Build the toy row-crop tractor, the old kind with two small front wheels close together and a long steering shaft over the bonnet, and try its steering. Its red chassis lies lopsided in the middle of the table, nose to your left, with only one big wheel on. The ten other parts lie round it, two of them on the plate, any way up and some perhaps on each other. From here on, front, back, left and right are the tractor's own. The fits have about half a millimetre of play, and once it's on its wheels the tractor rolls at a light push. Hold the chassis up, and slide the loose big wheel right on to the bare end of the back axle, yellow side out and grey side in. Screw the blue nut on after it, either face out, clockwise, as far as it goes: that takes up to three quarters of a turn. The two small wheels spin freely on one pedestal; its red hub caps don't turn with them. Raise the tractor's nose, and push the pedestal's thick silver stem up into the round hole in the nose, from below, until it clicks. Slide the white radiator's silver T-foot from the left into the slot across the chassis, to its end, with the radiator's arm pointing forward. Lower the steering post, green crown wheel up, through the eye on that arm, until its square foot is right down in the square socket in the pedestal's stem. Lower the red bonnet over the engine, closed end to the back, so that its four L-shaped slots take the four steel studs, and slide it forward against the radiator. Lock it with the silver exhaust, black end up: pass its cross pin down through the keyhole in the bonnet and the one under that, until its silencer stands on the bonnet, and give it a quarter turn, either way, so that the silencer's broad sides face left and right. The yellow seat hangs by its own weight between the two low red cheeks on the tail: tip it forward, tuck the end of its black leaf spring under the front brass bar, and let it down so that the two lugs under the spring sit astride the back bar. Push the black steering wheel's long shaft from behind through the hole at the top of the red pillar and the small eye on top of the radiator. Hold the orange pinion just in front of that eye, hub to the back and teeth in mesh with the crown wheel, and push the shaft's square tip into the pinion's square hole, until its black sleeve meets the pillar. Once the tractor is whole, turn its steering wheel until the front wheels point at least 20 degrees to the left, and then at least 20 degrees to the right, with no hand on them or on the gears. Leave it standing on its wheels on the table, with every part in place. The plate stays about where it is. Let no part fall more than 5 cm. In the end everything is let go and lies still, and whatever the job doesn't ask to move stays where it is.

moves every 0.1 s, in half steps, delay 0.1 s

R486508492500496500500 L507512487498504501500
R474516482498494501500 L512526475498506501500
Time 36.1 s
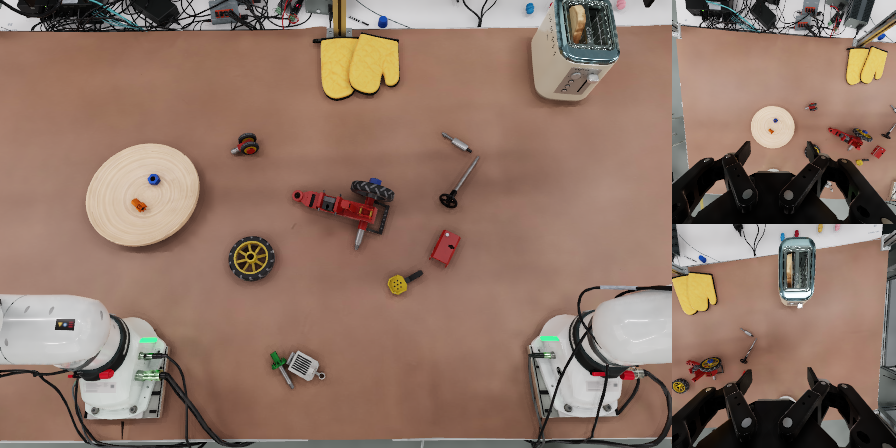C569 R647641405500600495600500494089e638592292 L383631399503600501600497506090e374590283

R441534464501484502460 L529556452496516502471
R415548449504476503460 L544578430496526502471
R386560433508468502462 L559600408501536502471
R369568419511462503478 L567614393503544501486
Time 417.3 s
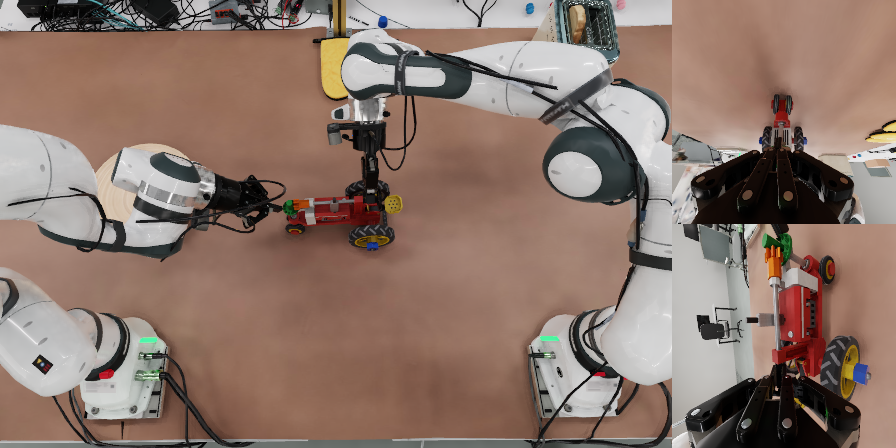C569 R518723348504566425496575566012e597629330 L465728345573568504494500600000e384591283

R507502501 L477580512
R507502501 L488574520504498498500
R507502501 L499566528505498497500
R507502501 L507554533505496497500
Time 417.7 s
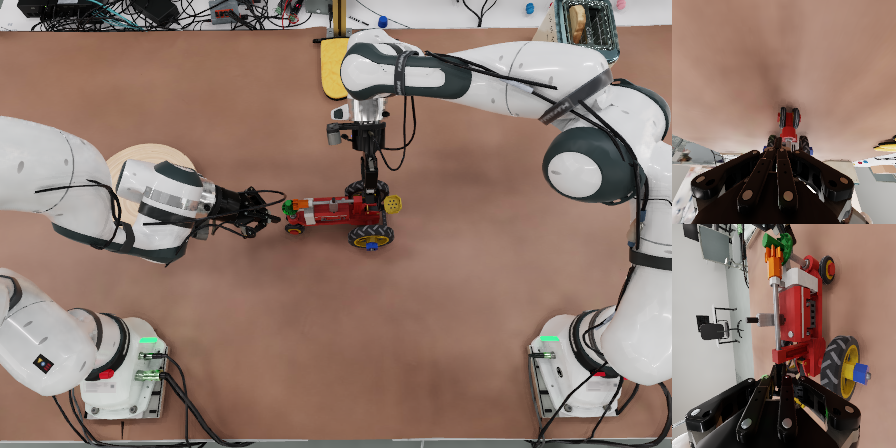C569 R518723348504566425496575566012e597629330 L463736342573569502495502600000e387592288

R507502501 L510546535505496497500
R507502501 L508536532505496497500
R507502501 L508528527505496497500
R507502501 L506522524505496497500
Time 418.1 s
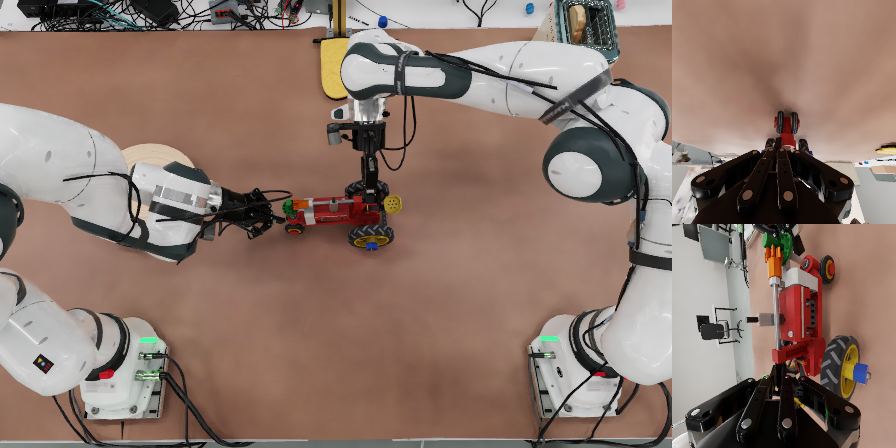C569 R518723348504566425496575566012e597629330 L466740343573568503495501600000e391594293

R504500500 L505518522505496497500
L503518521
L498518522
L495520521
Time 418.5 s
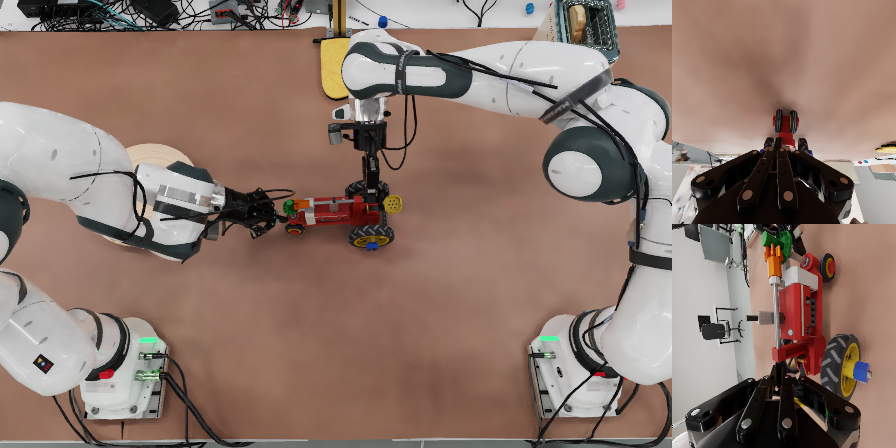C569 R519723348504565424496576565012e597630330 L467741344574567503495501600000e392595294

L494520519
L494520519
L494520519
L494520519
L493518517
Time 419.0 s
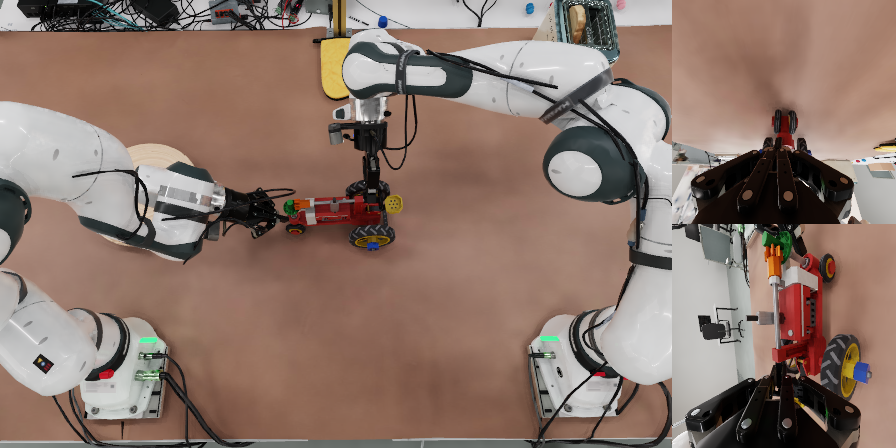C569 R519723348504565424496576565012e597630330 L468741344574567505494500600000e392595294

L495514512
L497508506
hold
L500490500
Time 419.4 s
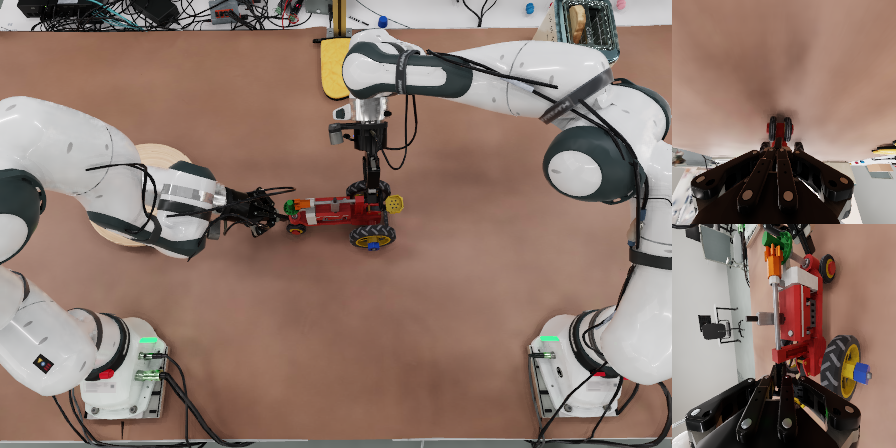C569 R519723348504565424496576565012e597630330 L467744346574567505493499600000e394597297

L499488498
L498488496
L498488496
L498488496
L498488496
L498488496
L497490495
L497492495
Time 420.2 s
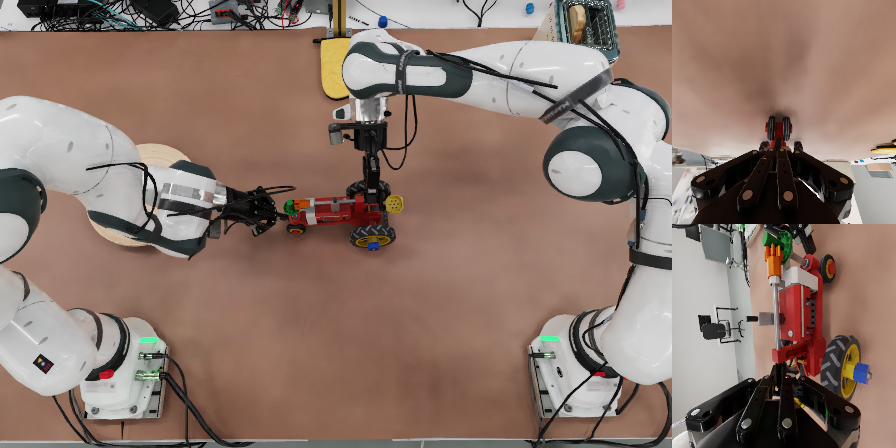C569 R519723348504565424496576565012e597630330 L467744347574567506493499600000e394597297

L497494495
L497498495
L500500496
L500502496
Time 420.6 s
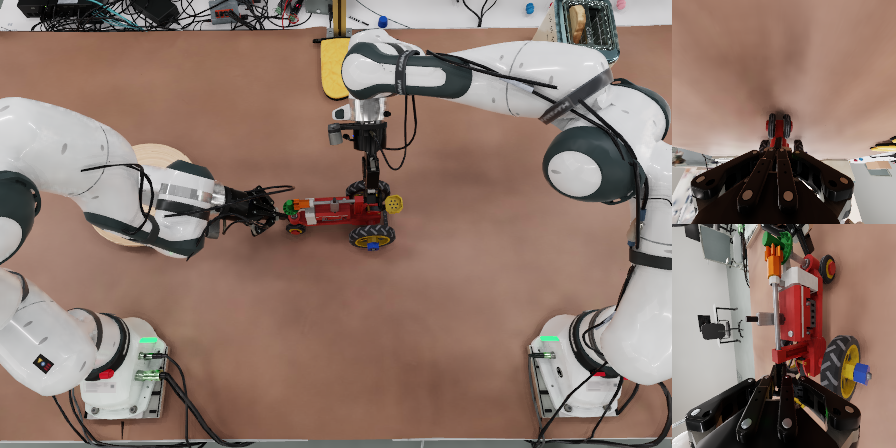C569 R519723348504565424496576565012e597630330 L467743347574567506493498600000e393596296

L501504497
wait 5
R504498498504498498490
R506496494
R509496491515498499490
R511494487524498498490
R514496488536498499490
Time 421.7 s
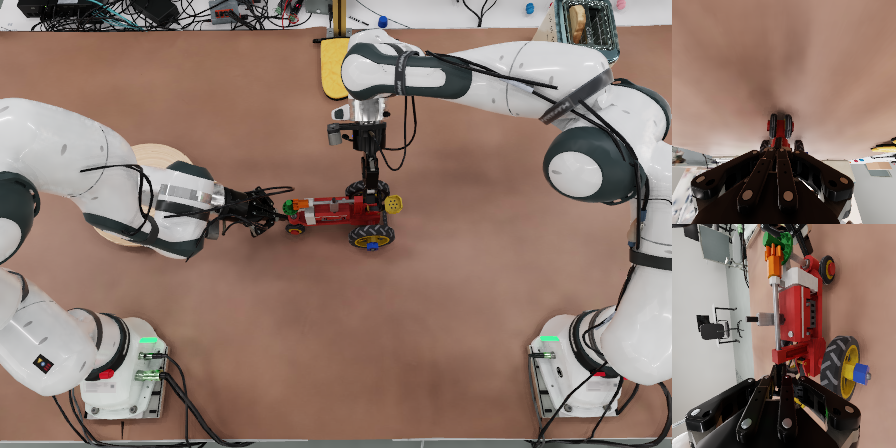C569 R518723348504567426496574567012e597628329 L467743346574567506493499600000e393596296

R514496488545496498490
R514498488550498500490
R514498488552498499490
R516500487552500499490
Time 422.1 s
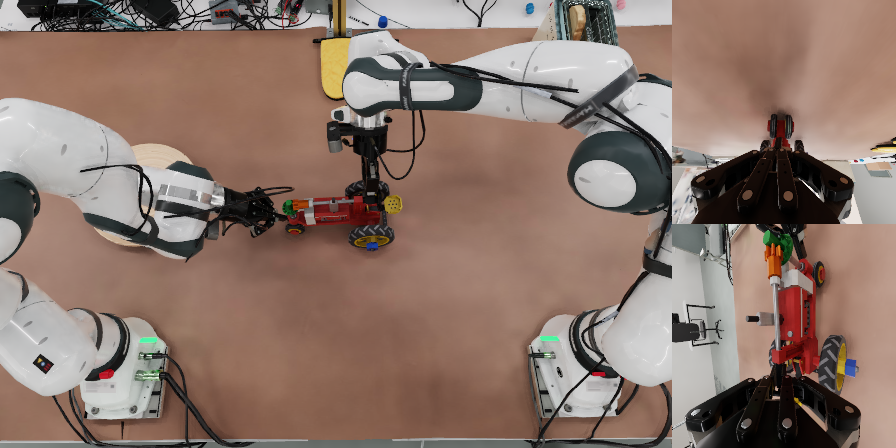C569 R518724349503580440495560580012e599618322 L466743346574567506493499600000e393596296

R516500487552500499490 L504500503
R516500487552500499490 L504500503
R514502488552500499490 L504500503
R514502488549500498490 L504500503
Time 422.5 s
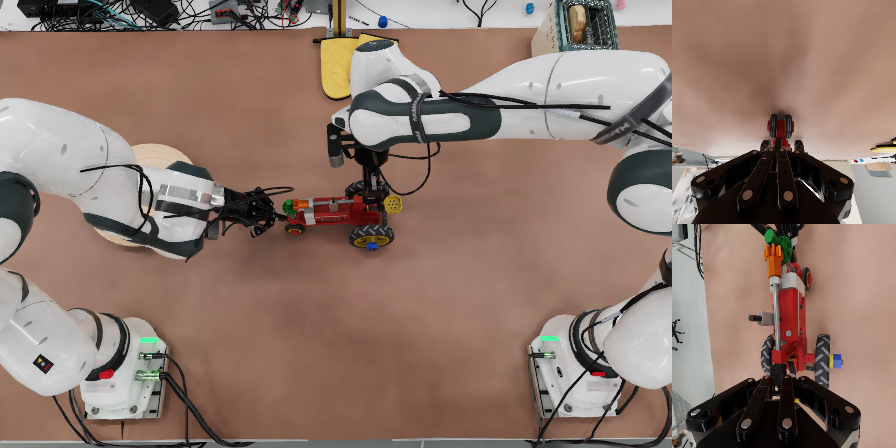C569 R518724349502592462494538592012e603608311 L466743346574567506493499600000e393596296

R514502488549500498490 L504500503
R513504491549500498490 L504500503
R514504492550500500490 L504500503
R512504493548502501490 L504500503
